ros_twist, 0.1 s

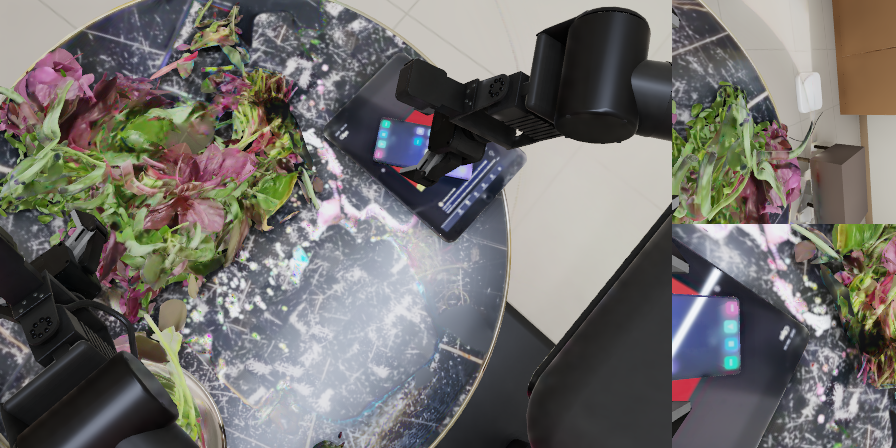R 340 -212 29, 45 26 -85, 50 -86 0, 89. L 567 218 134, 80 -13 -58, -16 -99 0, 107. Camera 200 96 898, 16 -17 -97, -73 -68 0

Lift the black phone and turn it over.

right_twist: {linear: {x: 0.001, y: -0.001, z: -0.019}, angular: {x: 0.00, y: 0.00, z: 0.00}}
right_gripper: {position: 0.090}
left_twist: {linear: {x: 0.000, y: 0.000, z: 0.000}, angular: {x: 0.00, y: 0.00, z: 0.00}}
left_gripper: {position: 0.107}
